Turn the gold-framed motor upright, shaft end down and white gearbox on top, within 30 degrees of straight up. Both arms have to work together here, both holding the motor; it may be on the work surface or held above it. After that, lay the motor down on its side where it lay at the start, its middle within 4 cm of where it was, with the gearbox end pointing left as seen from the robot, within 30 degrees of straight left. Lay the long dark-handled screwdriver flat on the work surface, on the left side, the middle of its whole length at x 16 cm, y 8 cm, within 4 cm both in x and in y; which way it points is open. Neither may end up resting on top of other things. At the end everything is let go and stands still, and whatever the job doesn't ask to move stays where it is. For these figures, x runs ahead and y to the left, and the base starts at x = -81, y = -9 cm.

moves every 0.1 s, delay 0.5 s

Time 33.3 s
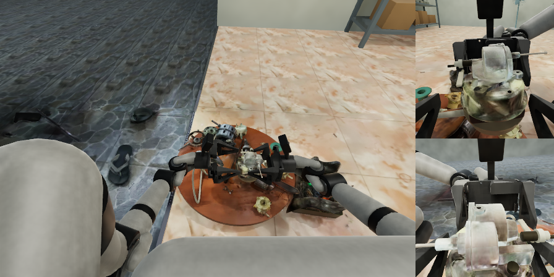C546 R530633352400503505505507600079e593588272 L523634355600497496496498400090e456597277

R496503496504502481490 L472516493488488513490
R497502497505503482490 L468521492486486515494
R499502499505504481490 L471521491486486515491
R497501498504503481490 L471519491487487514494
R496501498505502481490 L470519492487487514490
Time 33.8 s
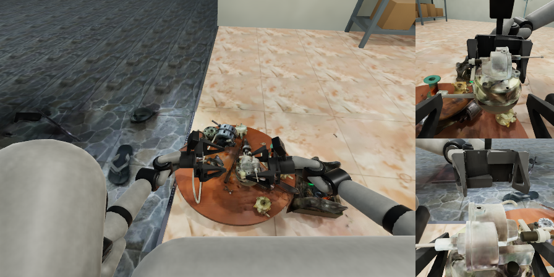C546 R528636349403523508509505599079e599583270 L512631355600502503503493400084e444594273

R496501500505503482490 L470519492487487515494
R496500500505503482490 L470518493487487515491
R495500500505502481490 L469517494488486515494
R494500500505502481490 L468517494488486515490
R494500502506503482490 L468517494488487514494
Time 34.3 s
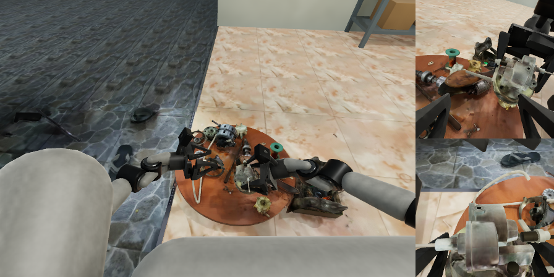C546 R526642344417554512513498599079e607574269 L503631355595521524528479407067e429588263

R492499502506502483490 L468516494488487514491
R491499502506502483490 L468515494488486515494
R491498503506502482490 L469514494488486515490
R491498503506502482490 L468513494488487515494
R490497504507502482490 L468512495489487515491
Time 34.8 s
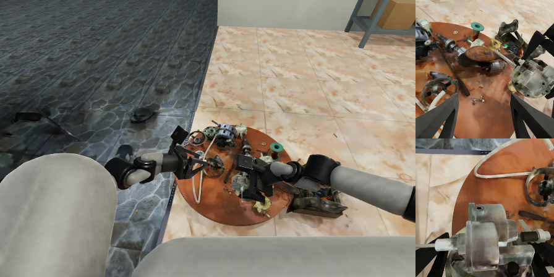C546 R524647339442579517515491598079e607569272 L494632354582543538553470421051e420580259

R491499505507503482490 L468509497490487514494
R493502506506503482490 L474509496492490511494
R494504506506502483490 L478510496493493509500
R494509507506501487490 L484510496495497507500
R495515508506501490490 L486509498498499505500
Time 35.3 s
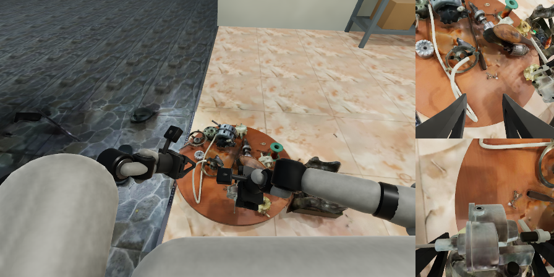C546 R523650334469593520514484598079e600572278 L485634352564562545573468440036e417575258

R499523509505502494490 L487510497498499504500
R501525507504501497490 L487511496498499504500
R501518506503501499490 L486511497498499505500
R501512510504501499490 L486510497498499504500
R500510513504501500490 L489508497498499503500
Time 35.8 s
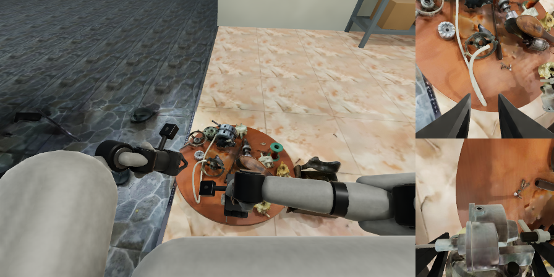C546 R519656331499597524510476597078e585577287 L479634352550574546584472454027e417574260

R500509512504501500490 L493507498e501505497
R502508510504501499490 L497505498e502507497
R502507510504500499490 L500503499
R501503511504500499490
R501502511504501499490
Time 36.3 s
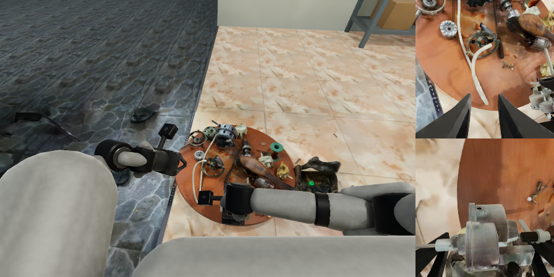C546 R519667330502597525510475596078e580582286 L477634352549575545585473454027e416574260

R501503511504501499490
R501503510504501499490
R502503510504501499490
R502501511504501500490
R502499511504500500490
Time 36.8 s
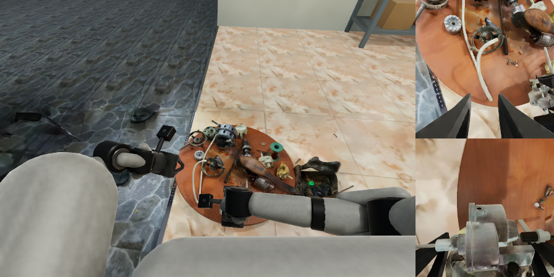C546 R519672330503597525510475596078e579584285 L476636351547576545585474455027e417575259

R503498511504500499490e499497504
R504498510503501498490e499497505
R504497510503500498490
R500496509504500499490
R500497507
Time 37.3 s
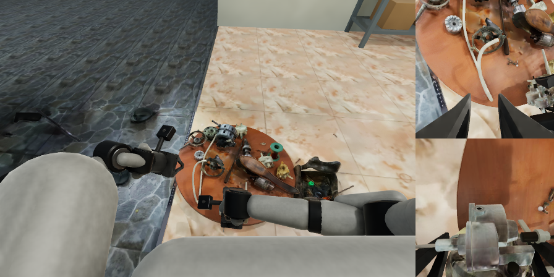C546 R518674330502597525510475596078e577586284 L475636351547576545586474455027e417575259

R500498504
R501499503
R501500503
hold
hold
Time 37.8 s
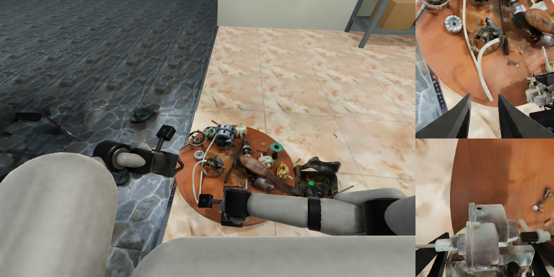C546 R519674332503596527510473596078e577585285 L475636351547576545586474455027e417575259

hold
hold
R501504501
R502506501
R501507501
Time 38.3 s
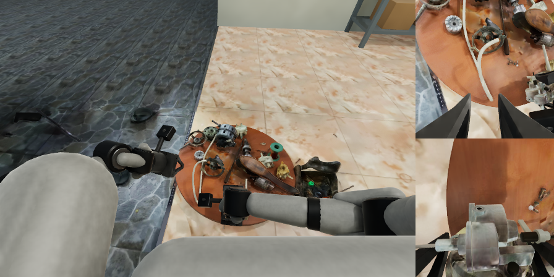C546 R519673333503596528510471595078e577585285 L475636351547576545586474455027e417575259

R500507499
R499505498499499501514
R499503499500499501512
R500503499500500500511
R500505495
R501506493
R503507492
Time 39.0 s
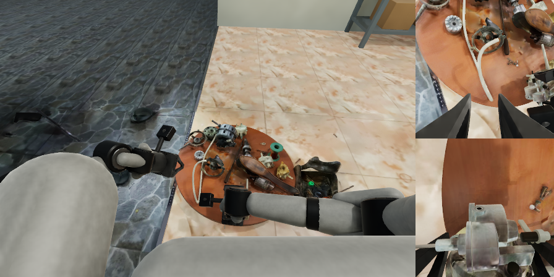C546 R520675333504596528511471595078e577585285 L475636351547576545586474455027e417575259

R502507493
R501499493
R500492492
R500480490
R499471487
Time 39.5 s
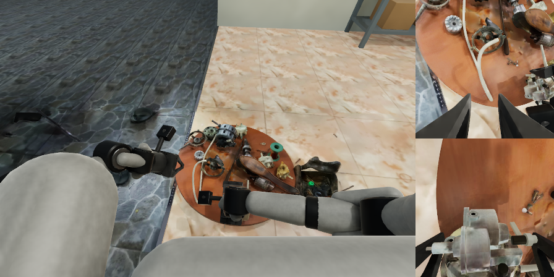C546 R518674335503595530510470595089e577585286 L475636351547576545586474455027e417575259

R500477491
R506479490 L506502501500500502500
R513476485 L512504502500500503500
R512476485 L513504502500499503500
R521483488 L518506506500498506500e522524509
R530489486 L527510508499498509500e532532514
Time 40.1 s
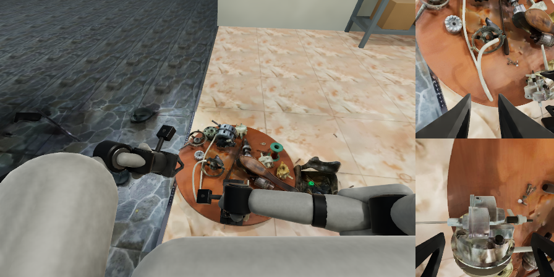C546 R518665332502595531511469595089e580582286 L475636351547576545586474455027e417576259

R537491485 L538509507498498507500
R537492486e530475490 L537508509499498507500
R534491488e529472490 L533508513500498509500
R536490489 L535510510499498508500e566540504
R523494492 L528506504499498503500
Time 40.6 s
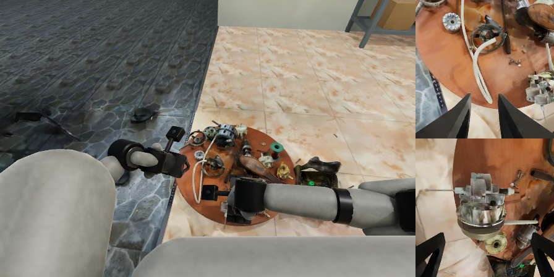C546 R524653328502595531511469595089e588576285 L482639352540580544588480456027e424582262

R517498492 L526512504498498502500
R512498492 L523519509499498507500
R513497492 L527519509499499508500
R510500494 L524514509499499506500
R503501496 L516512510500498505500
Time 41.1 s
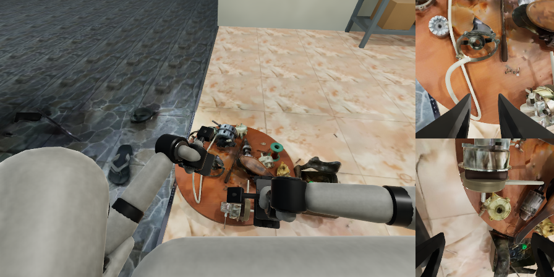C546 R541647323503595530511470595089e602565280 L498643356527586543591492459027e447597268

R498502496 L512511508500499504500
R498502496e499495504 L511510506500500503500
R498502496e499494505 L508506507501499503500e520503501
L507503507502499503500e521504498
L511504502
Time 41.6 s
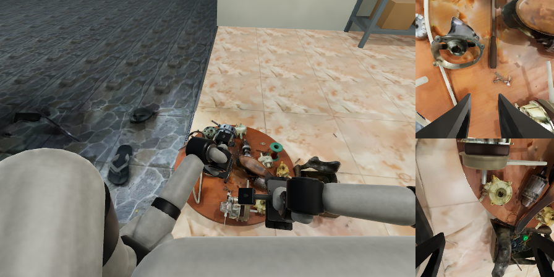C546 R546646322504595530511470595089e606560277 L509653359517590540592500462027e463601272

R500502498 L507507501499500501500
L505507501
R500502498 L506505503500500502500e516502498
L505502505e518503497
L508502500
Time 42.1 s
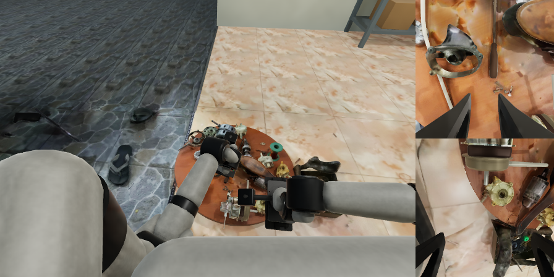C546 R546646321503596529510471595089e606559278 L513656362511590541593505463027e472601274

L502504498
L499503499
L499502500
hold
hold
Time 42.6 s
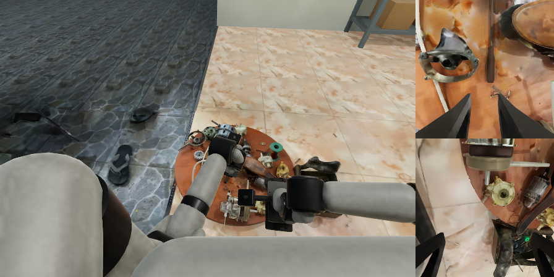C546 R546646320503596529510471595089e606558278 L515658363509591541593507463027e477602274

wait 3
L500507501
L501513503
L503524506500501499500
L505530509
L503519507e511499502
L504518506e514499502
L509523509501501497500
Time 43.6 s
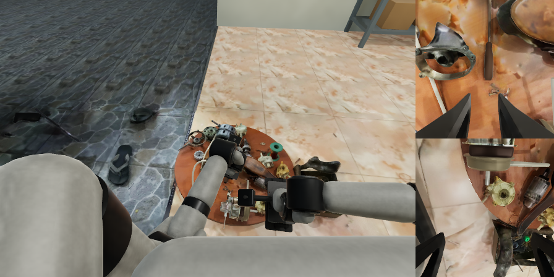C546 R546646320503596529510471595089e606558278 L515660362509592539593507463027e478602274

L508528505
L502522506
L504511508
L506505508
L504502506
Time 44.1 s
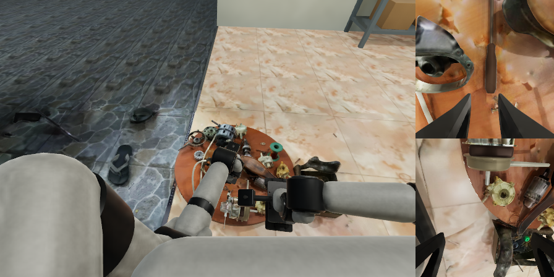C546 R546646320503596529510471595089e606558278 L516673365510591539592506462027e482600277

L502502504
L502500503501500499473e506501499
L502499503501500499473e505502498
L504498502500499499486
L504499500500500499486
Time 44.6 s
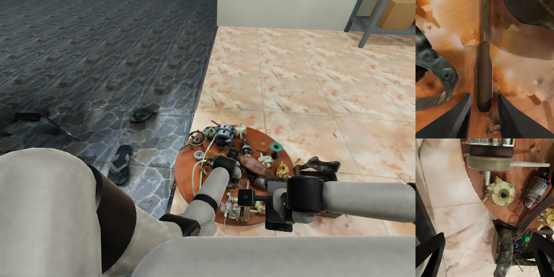C546 R546646320503596529510471595089e606558278 L517683366511592538592505462027e484597281

L502499501500500500486
L499497499
L498494498498500501490
L497485494495499502490
L494481488492498504490
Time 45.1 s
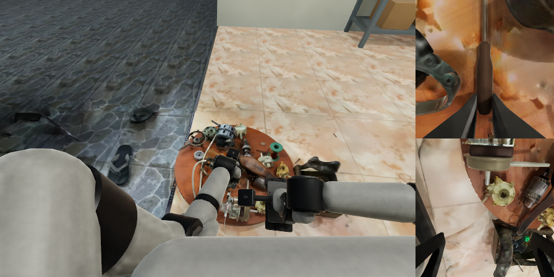C546 R546646320503596529510471595089e606558278 L517683367511592539592505462015e486597282

L493475487494498503490
L492474485495498503490
L491473485501499501490
L492473485506499498490
L490472487510498495490
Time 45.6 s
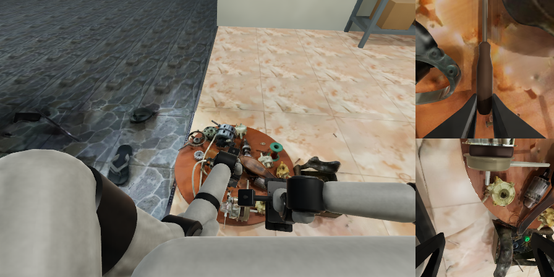C546 R546646320503596529510471595089e606558278 L517680365510593535592505462015e485598281

L488473488513497494490
L484473486513495491490e490517453
L480473483512493488490e493514451
L472484482508492488490
L466495483504492490490
